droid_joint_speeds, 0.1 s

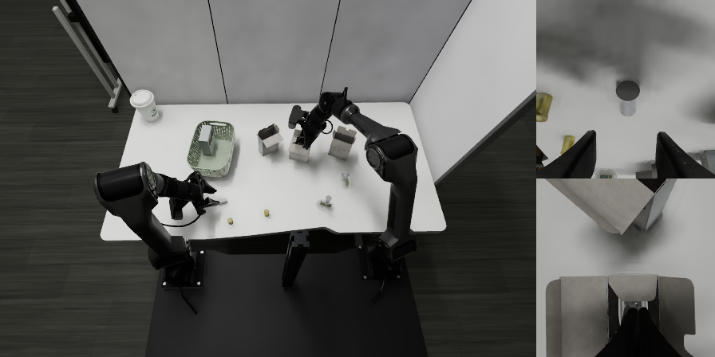R joints 25 120 -96 18 54 -58, 410 -86 112, 13 35 -93, 95 -32 1, 0. L joints 18 95 -24 -65 45 -34, 217 227 61, 16 -59 -79, 96 27 -1, 40. Camera -197 49 934, 48 -1 -88, -3 -100 -1

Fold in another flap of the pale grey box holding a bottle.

[0.03, -0.02, 0.04, -0.01, -0.02, 0.03, 1.00, 0.00, 0.00, 0.00, 0.00, 0.00, 0.00, 0.58]
